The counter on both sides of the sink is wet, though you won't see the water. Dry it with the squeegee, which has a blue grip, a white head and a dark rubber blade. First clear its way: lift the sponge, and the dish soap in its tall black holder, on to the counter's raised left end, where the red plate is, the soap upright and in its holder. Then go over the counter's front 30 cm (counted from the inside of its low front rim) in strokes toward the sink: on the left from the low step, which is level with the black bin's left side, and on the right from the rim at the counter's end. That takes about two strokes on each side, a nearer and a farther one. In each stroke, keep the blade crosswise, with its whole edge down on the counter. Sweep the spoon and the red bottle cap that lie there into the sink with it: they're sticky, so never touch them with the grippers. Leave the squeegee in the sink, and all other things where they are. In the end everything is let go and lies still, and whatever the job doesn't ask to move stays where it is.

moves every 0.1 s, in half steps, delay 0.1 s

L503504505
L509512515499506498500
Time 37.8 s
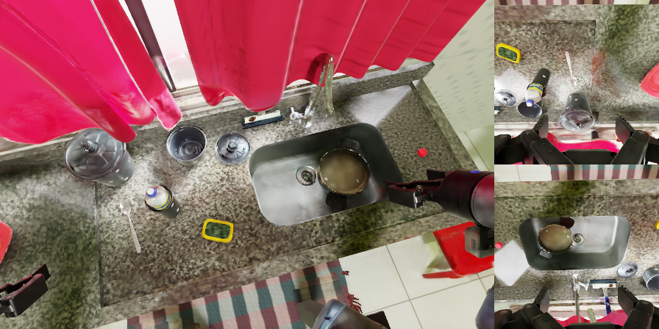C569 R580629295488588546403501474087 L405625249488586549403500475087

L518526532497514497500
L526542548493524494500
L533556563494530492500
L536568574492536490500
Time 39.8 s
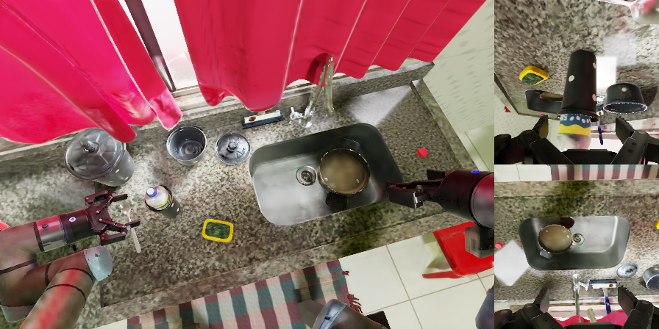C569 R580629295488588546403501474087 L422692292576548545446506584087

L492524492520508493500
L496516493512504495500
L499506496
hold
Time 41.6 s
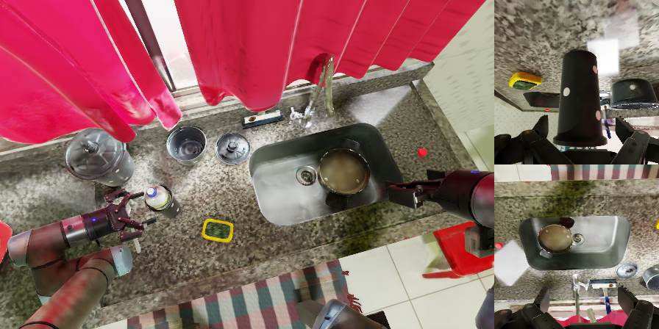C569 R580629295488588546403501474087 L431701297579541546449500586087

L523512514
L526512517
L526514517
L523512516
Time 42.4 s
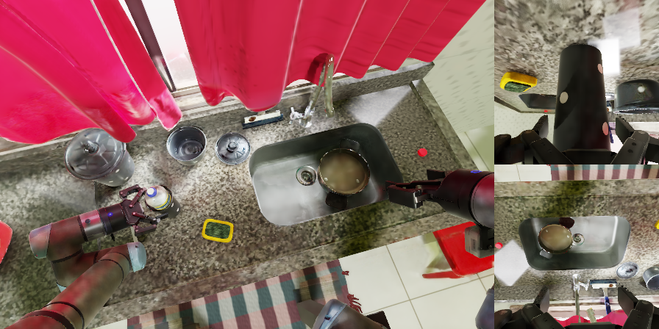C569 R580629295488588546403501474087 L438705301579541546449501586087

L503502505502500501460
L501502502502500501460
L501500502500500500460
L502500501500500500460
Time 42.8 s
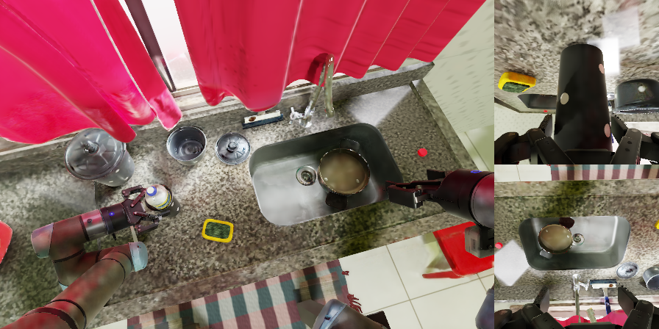C569 R580629295488588546403501474087 L438705302579541546449500586078

L502500501500500500460
L502500501500500500460
hold
hold
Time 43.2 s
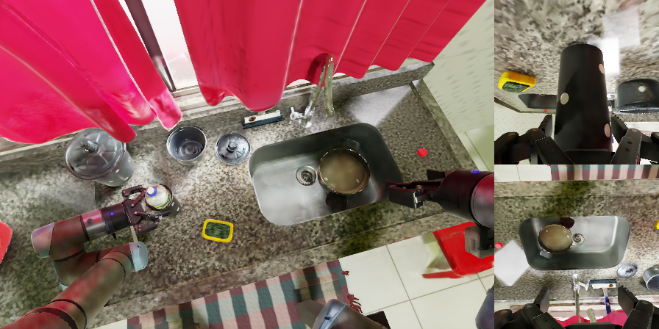C569 R580629295488588546403501474087 L438705302579541546449500586078

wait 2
L494454498
L490408497500498500490
L462380488502488501490
L440392478502478501490
L418406468500470500490
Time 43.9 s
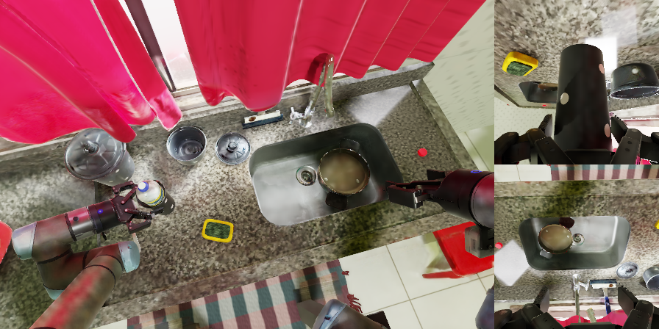C569 R580629295488588546403501474087 L433689300576541551444500583078

L416408465500470500490
L412410466500470500490
L410412464500470500490
L442444476500480500490
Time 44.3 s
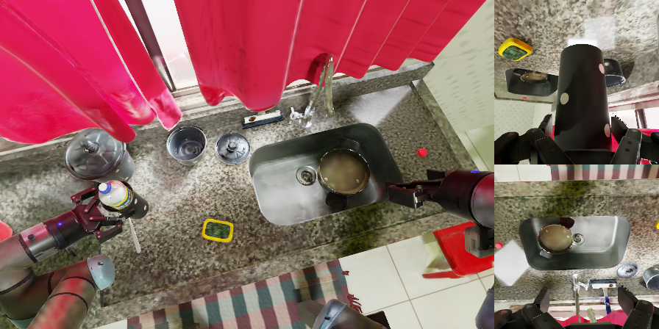C569 R580629295488588546403501474087 L417672294565541564429500571078

L476476489500490500490
hold
hold
hold
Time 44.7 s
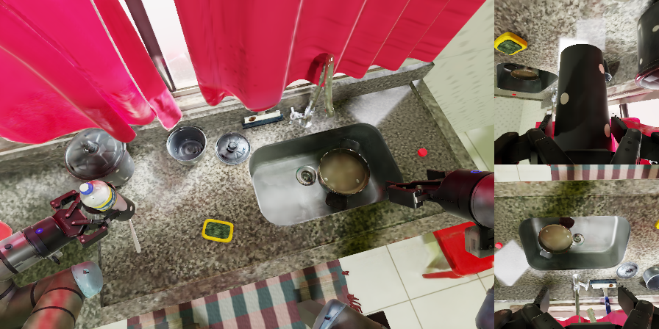C569 R580629295488588546403501474087 L414669293562541567426500568078

hold
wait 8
L484506506499496502490
L439528521497480503490
L374556539494460507490
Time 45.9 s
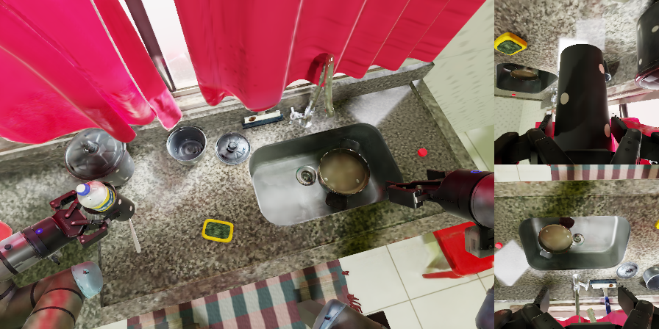C569 R580629295488588546403501474087 L411670294559542569424500565078

L313582548494440507490
L270592540497426505490
L246594521499418502490
L246586497502418499490
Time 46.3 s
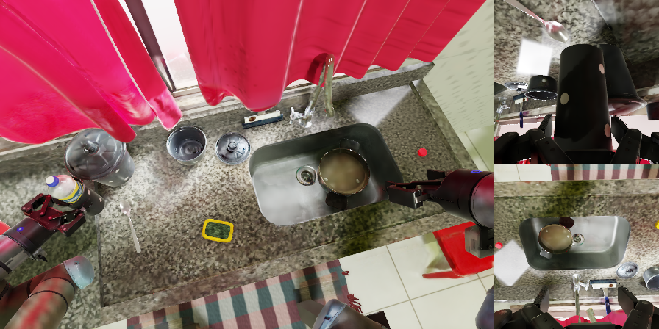C569 R580629295488588546403501474087 L373686301523545586404498527078

L270574476507424498490
L317556466507438496490
L384536471507460498490
L448516486502482499490
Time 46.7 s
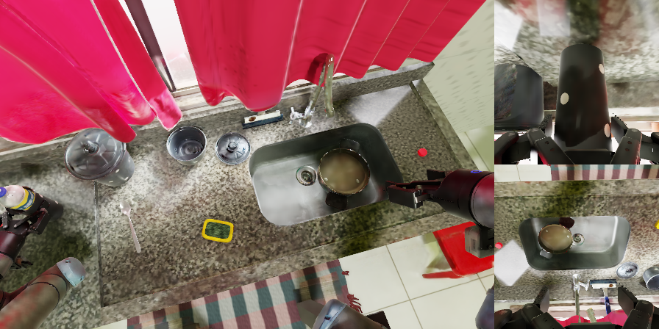C569 R580629295488588546403501474087 L337696296487541590401500486078

L486506498
hold
hold
hold
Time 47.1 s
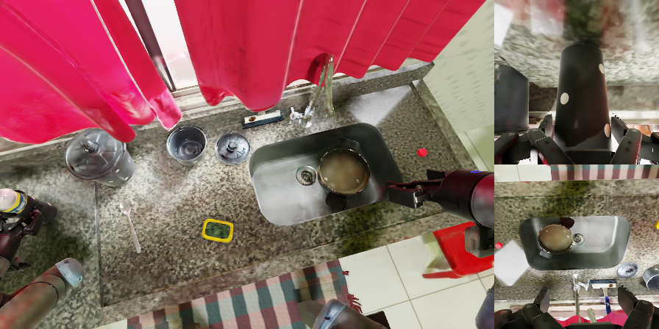C569 R580629295488588546403501474087 L336697296486541590401500484078

hold
L500506500
L500514500
L500516500
L500516500
L500508500
L500506500
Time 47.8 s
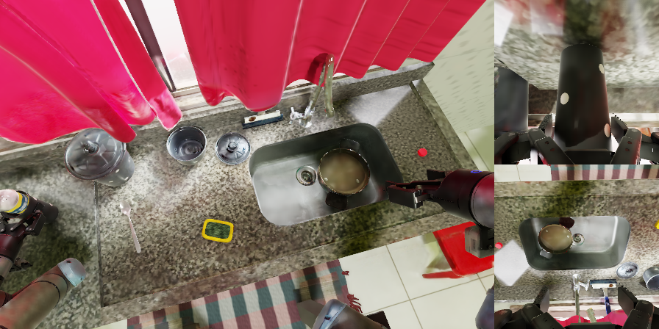C569 R580629295488588546403501474087 L336699296486541590401500484078

L500504500500500500514
L500504500500500500509
L500502500500500500509
L500502500500500500507
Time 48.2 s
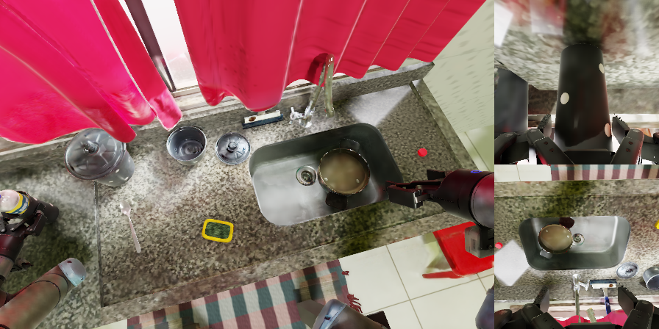C569 R580629295488588546403501474087 L336700296486541590401500484087

hold
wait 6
L504472468
L509444436
L519420414500502500500
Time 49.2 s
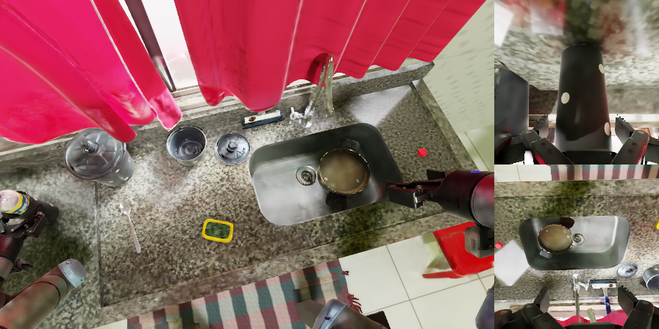C569 R580629295488588546403501474087 L336696291486541590401500484087

L525422420499506502500
L548420443495514505500
L568422462492522508500
L586422481489528510500
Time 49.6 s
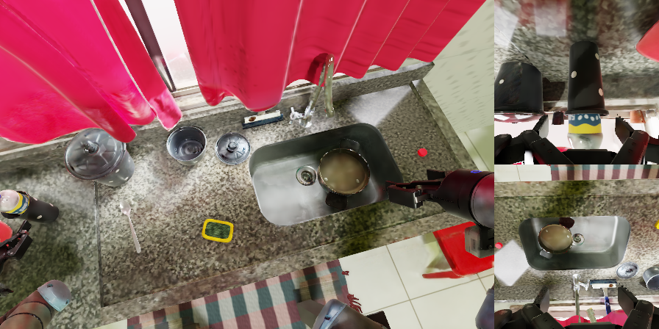C569 R580629295488588546403501474087 L344682280491543590400497492087

L588424486489530511500
L589424491489532511500
L589424491491532512500
L592426489491532512500
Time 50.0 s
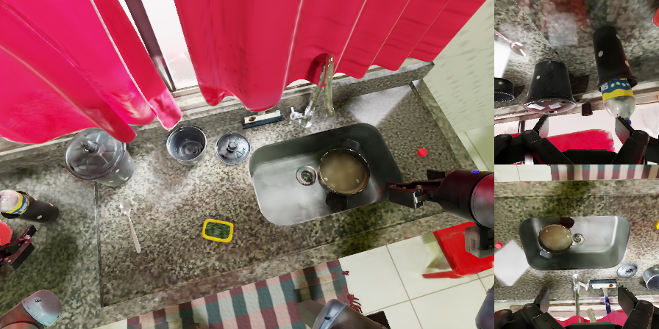C569 R580629295488588546403501474087 L360668277506550587401490512087

L590422489491530512500
L558450493494518509500
L523476498497508503500
hold
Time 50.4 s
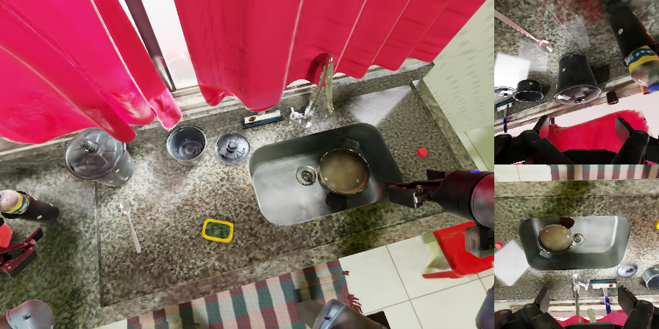C569 R580629295488588546403501474087 L372659276514554583404486525087

hold
hold
L509506506498502501500
L535526524493512504500
L577552552485526509500
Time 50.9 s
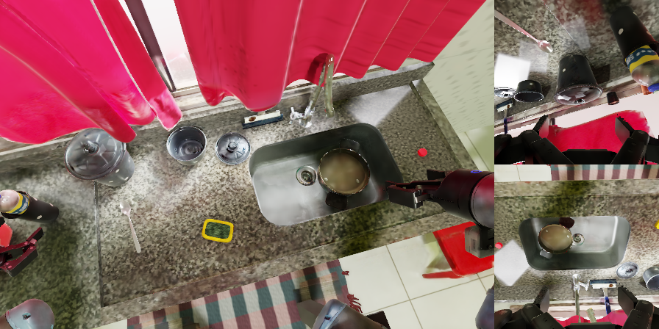C569 R580629295488588546403501474087 L373660278515555582405485528087

L622580572478542513500
L661600580473554518500
L693618574470566521500
L720628559469576525500
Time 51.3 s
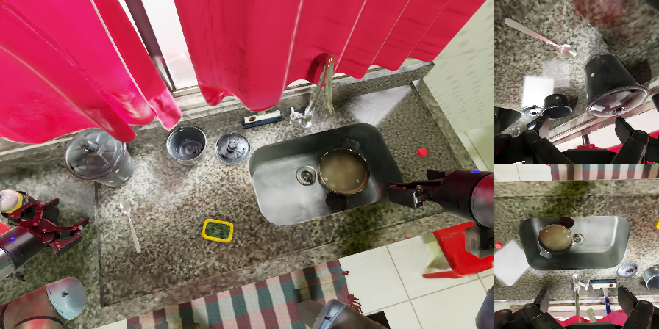C569 R580629295488588546403501474087 L400677291532570564420483558087

L737632534468582527500
L741630504469586529500
L732622477471588530500
L713610455476586529500
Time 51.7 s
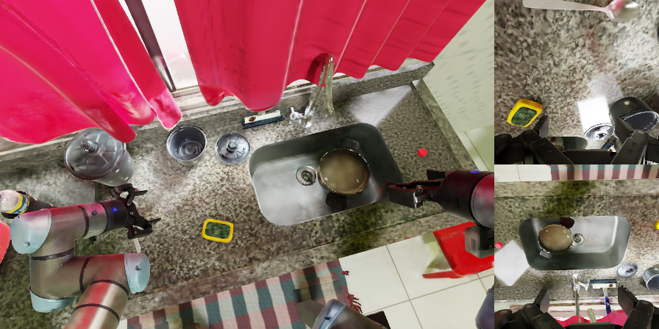C569 R580629295488588546403501474087 L443701294543586527465488593087

L683594443479578525500
L646578440482566522500
L605556447487550517500
L564534463491532510500
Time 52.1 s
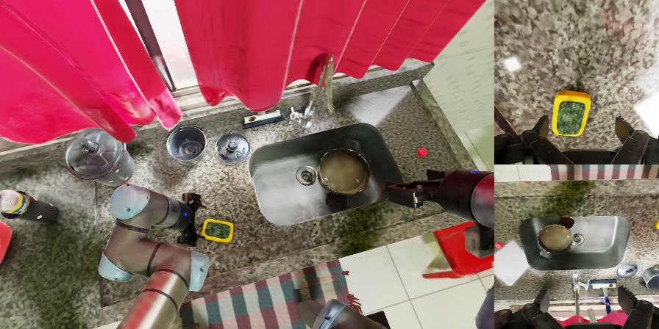C569 R580629295488588546403501474087 L472716283536593498510498600087

L527514482497514503500
L507504496
hold
hold
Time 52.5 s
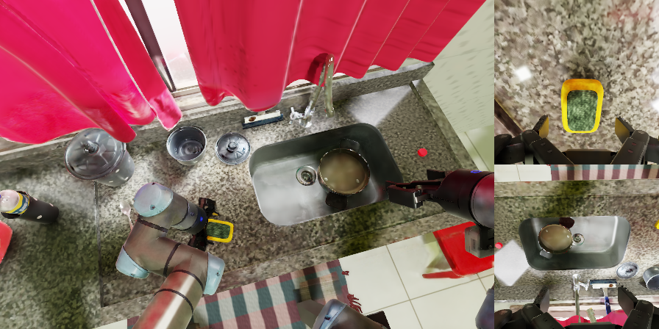C569 R580629295488588546403501474087 L476718281534594495516500599087

hold
L500512500500500500493
L499524504500500500493
L499530504500500500493
L501530502
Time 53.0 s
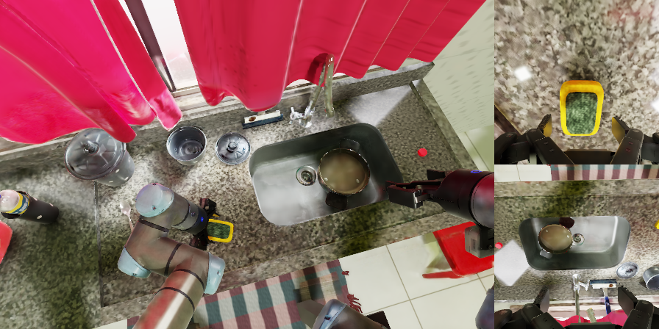C569 R580629295488588546403501474087 L476721282534594495516500599080

L502530499
L505534497
L505528497
L504522499
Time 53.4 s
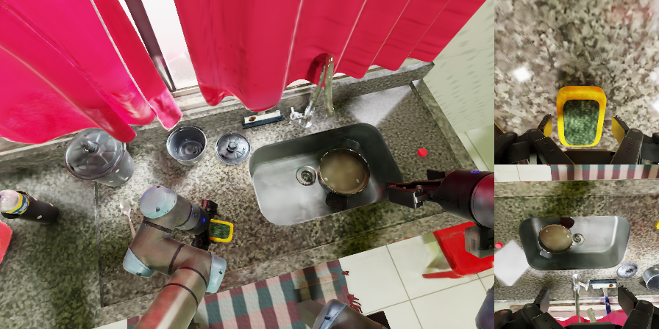C569 R580629295488588546403501474087 L476726282534594495516499599080

L502518499
L502514499
L501510498
L501504498499500502460
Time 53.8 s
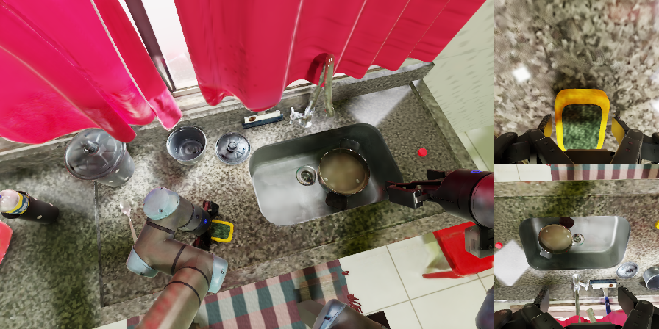C569 R580629295488588546403501474087 L477728282534594495516499599080

L501504498499500502460
L499502498499500502460
L498500499498500499460
L498500499498500499460
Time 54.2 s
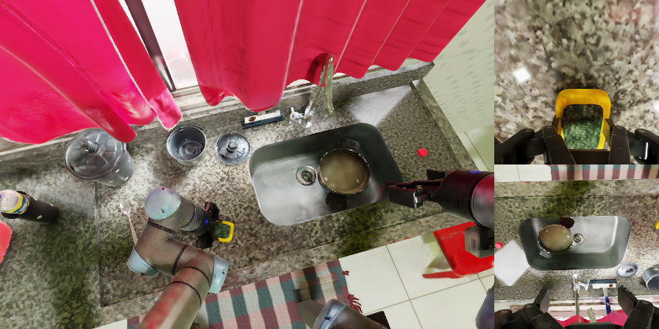C569 R580629295488588546403501474087 L477729282533594495516500599055

L500500500500500500460
L499500502500500500460
hold
hold
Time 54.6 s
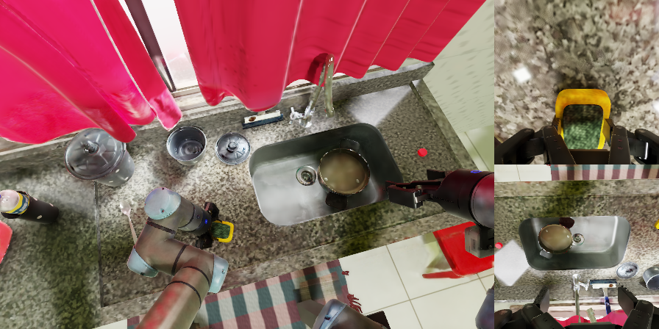C569 R580629295488588546403501474087 L477729282534594494516500599055

hold
hold
L500460500
L498420499500498500490
L489388501502488501490
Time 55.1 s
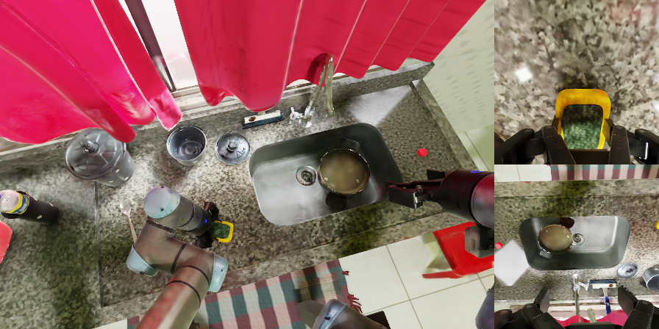C569 R580629295488588546403501474087 L477723281534594494516501599055

L479390503502480501490
L468394502502470501490
L464394503500466500490
L475432502500476500490
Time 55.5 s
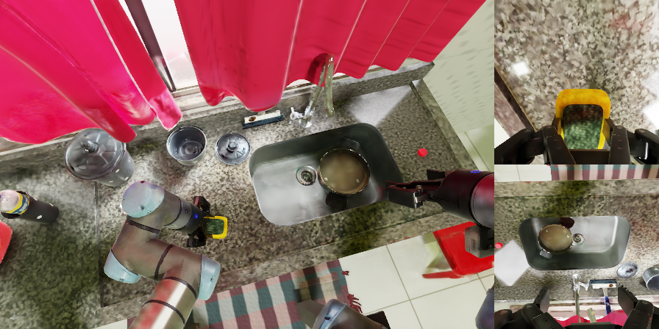C569 R580629295488588546403501474087 L472704282534594500499500600055

L489468503500490500490
hold
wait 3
L484504504500494500490
L440514515499476502490
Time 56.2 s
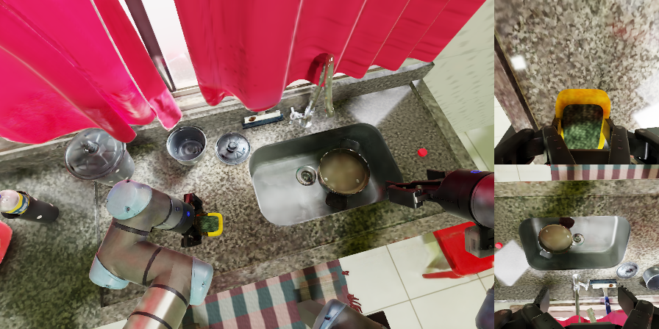C569 R580629295488588546403501474087 L470700282534594502494500600055

L375528525499448502490
L311544526499422504490
L261552513499402504490
L226556489497388503490
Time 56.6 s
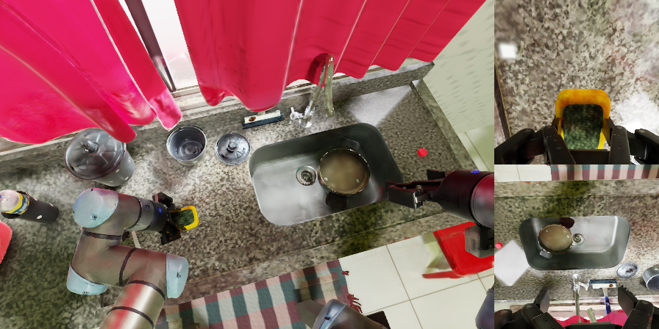C569 R580629295488588546403501474087 L440706287528595515453500588055

L207556457498380501490
L208556424500378500490
L226550394502382501490
L258542376504390501490
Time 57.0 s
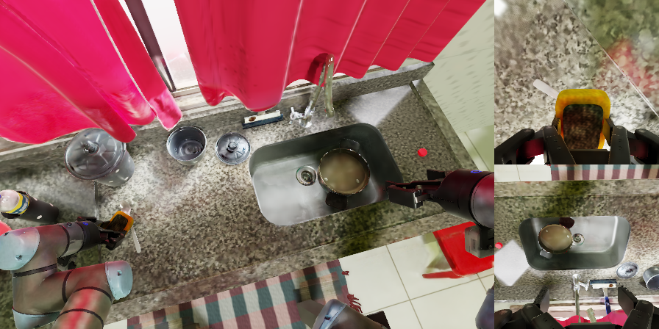C569 R580629295488588546403501474087 L387716275509595530405500531055

L304534373504404499490
L355526391504426499490
L414516427502454499490
L464508466500480500490
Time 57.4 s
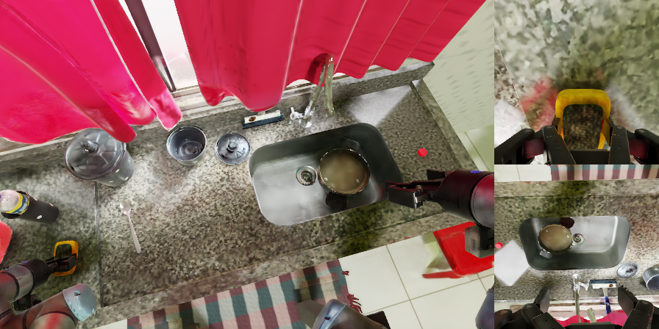C569 R580629295488588546403501474087 L358720256493594533402500481055

L492504490
hold
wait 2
L502510499
L500516500
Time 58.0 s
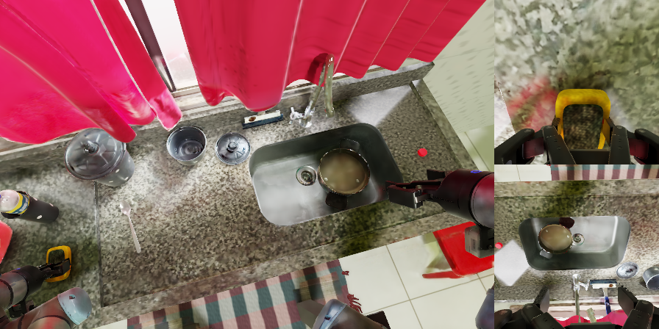C569 R580629295488588546403501474087 L357721254492594533402500478055

L500518500
L500512500
L502506501
L502504501
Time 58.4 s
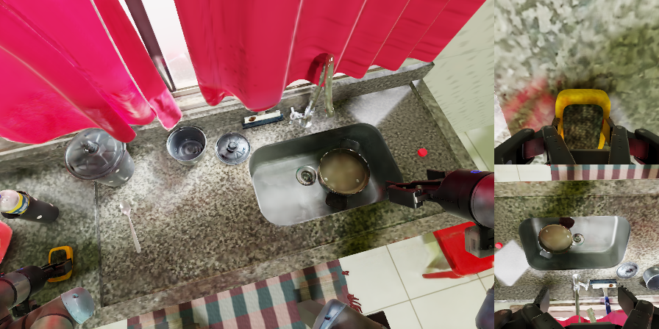C569 R580629295488588546403501474087 L357723255492594533402500478055

L500502500500500500525
L500502500500502500525
L500502500500502500525
L500500500500500500519
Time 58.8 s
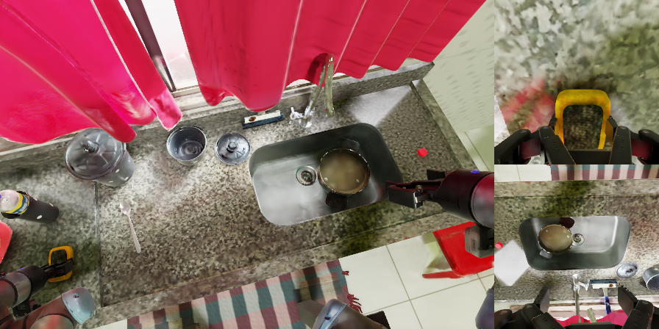C569 R580629295488588546403501474087 L357724255492594533402500479074

L500500500500500500505
hold
hold
hold
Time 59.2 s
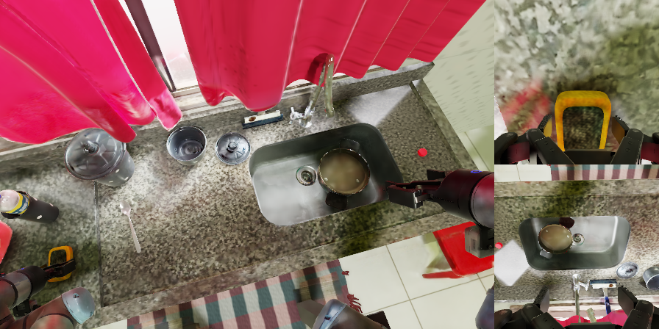C569 R580629295488588546403501474087 L357724255492594533402499479080

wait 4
L502454501
L504408501
L522378512502502499500
L540388521503504497500
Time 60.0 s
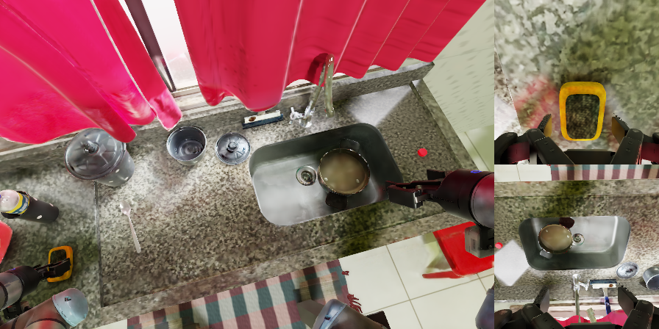C569 R580629295488588546403501474087 L358711255493594533402500479080

L564398533503508497500
L573404538505508497500
L578408539505510497500
L577408537505508497500
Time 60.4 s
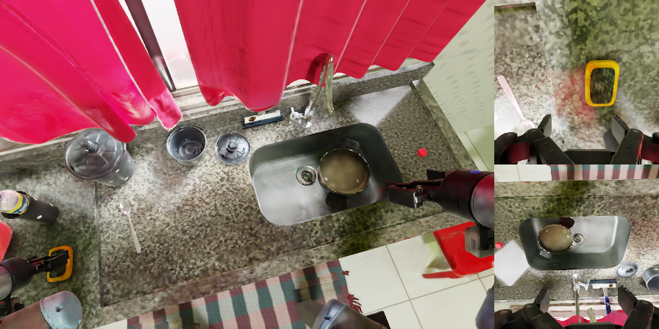C569 R580629295488588546403501474087 L371693261497593536401503484080

L578408539503510497500
L578408539503510497500
L578410539503510497462
L579408538505508497462
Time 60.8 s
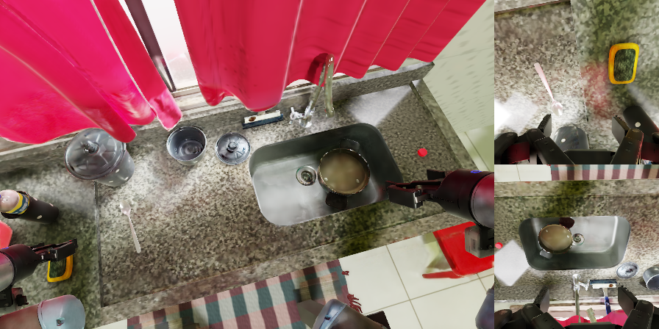C569 R580629295488588546403501474087 L385677268501593537401505490079

L550442524503506497463
L520474511502502499480
hold
hold
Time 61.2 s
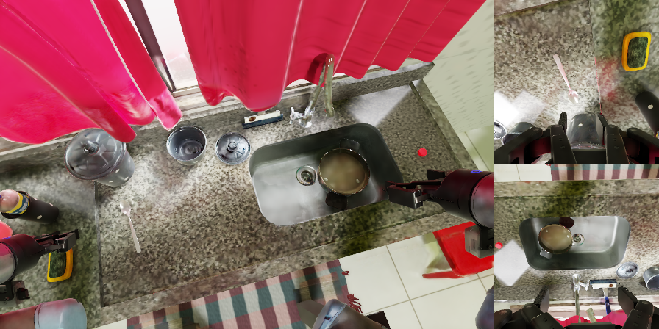C569 R580629295488588546403501474087 L391669271503592539401507493042

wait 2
R503504505
R507516520495504497500
R513536543492508492500
R516558566489512489500
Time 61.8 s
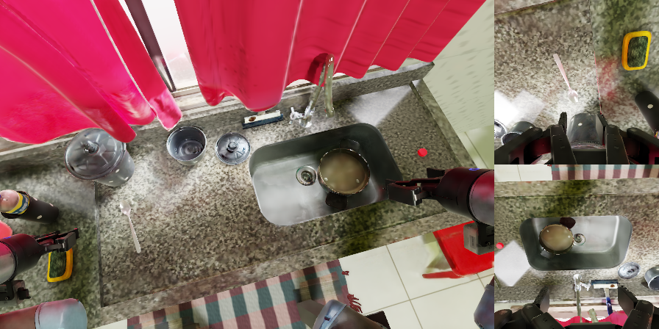C569 R582632298491589544403502476087 L391670271503592539400506493042

R510574586490516485500
R495590604491520481500
R474602615494524476500
R452610618501526473500
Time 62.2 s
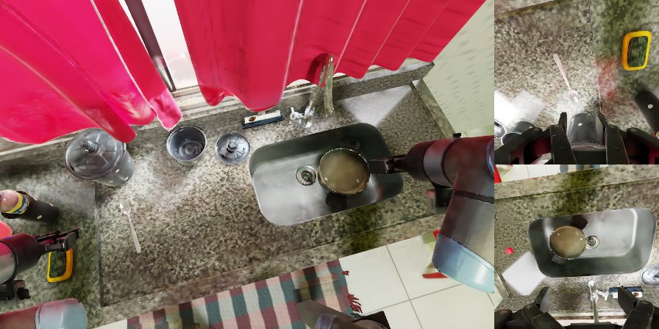C569 R582647316507591540402513488087 L391670271503592539400506493042

R427616613509526473500
R405616601517524476500
R388610580522522479500
R381602557525520482500
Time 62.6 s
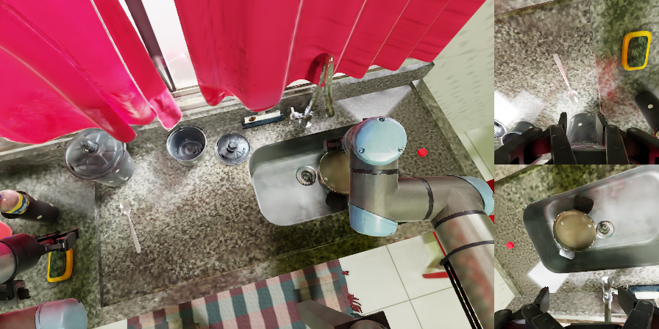C569 R566667335528585545404529505087 L391670271503592539400506493042

R385590536526518486500
R398576516525514490500
R420556506522510494500
R451534499514506495500
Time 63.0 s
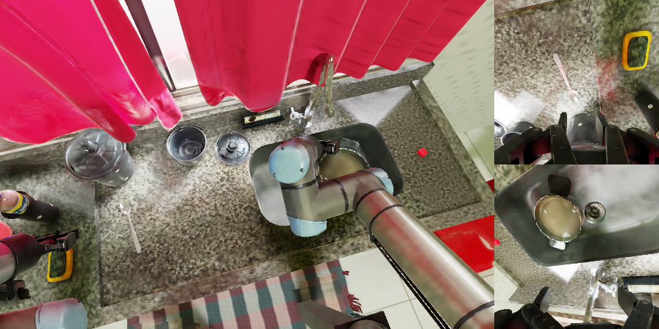C569 R547682340538574555408533520087 L391670271503592539400506493042

R480516499507502498500
R494506498
R500500500
hold
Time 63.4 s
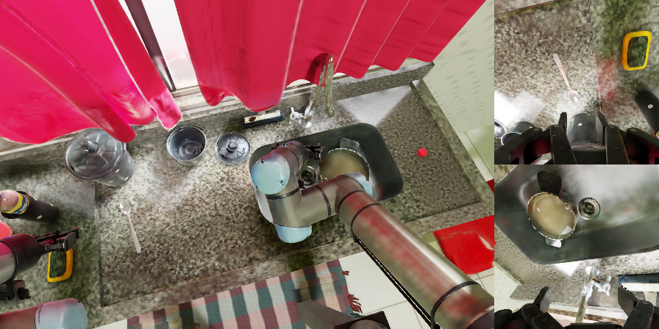C569 R544683340540572557408534521087 L391670271503592539400506493042

hold
R497504505499500502500
R488510522502496507500
R474520545507492514500
R460526566511488520500
R449532584517484523500
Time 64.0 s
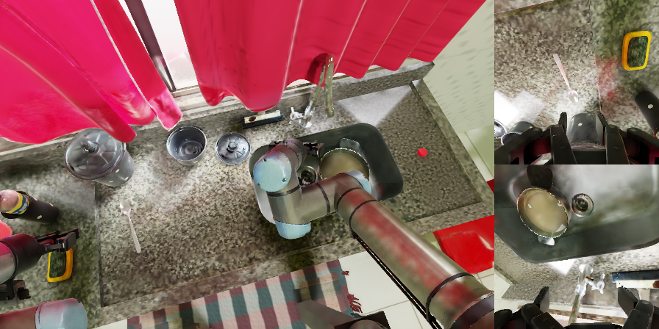C569 R540686346532573561405526519087 L391670271503592539400506493042

R444532595520480526500
R440530602524474527500
R440526600528472526500
R441520596531470523500
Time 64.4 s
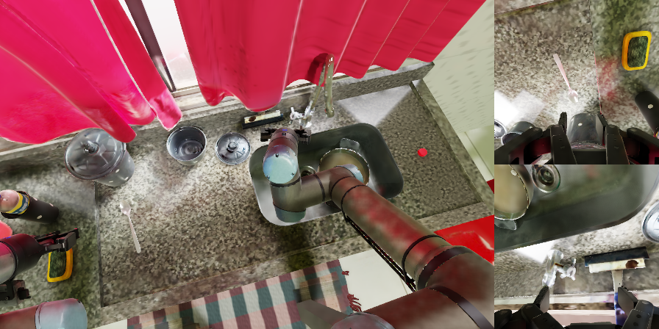C569 R529692364510566574401508506087 L391670271503592539400506492042

R446514585534470521500
R452508572533470517500
R460506556534470513500
R466502543530474510500
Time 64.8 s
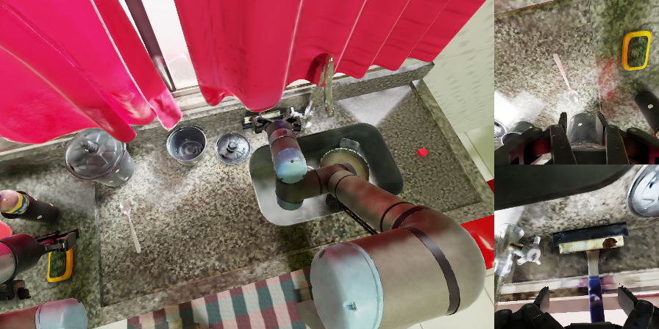C569 R520694378488549586401497488087 L391670271503592539400506493042

R473502530527478507500
R481500518519484505500
R491502510512490501500
R497500505506496502500
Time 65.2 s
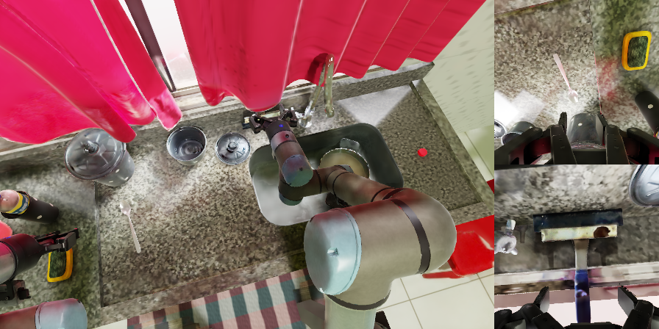C569 R516694382476536590403496476087 L391670271503592539400506492042

hold
hold
hold
hold
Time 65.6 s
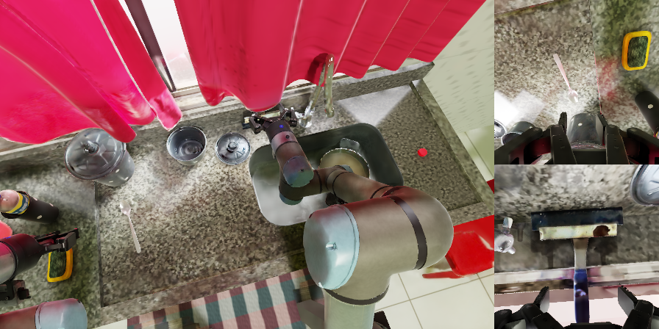C569 R516694382476535590403496475087 L391670271503592539400506493042

R497502512500498500462
R494504523502498501462
R492506531502498501463
R493506525502500501479
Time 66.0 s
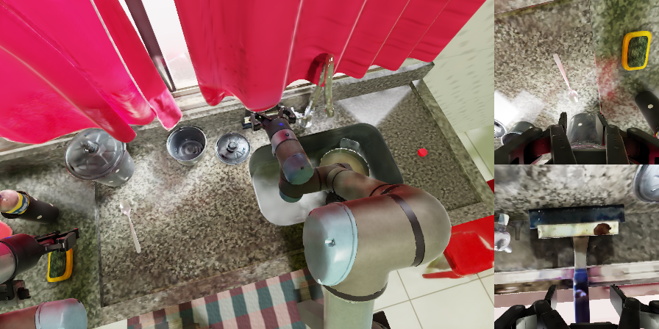C569 R515695385475534590403496475054 L391670271503592539400506492042

R493506525
R493508527
R490510530
R491508525
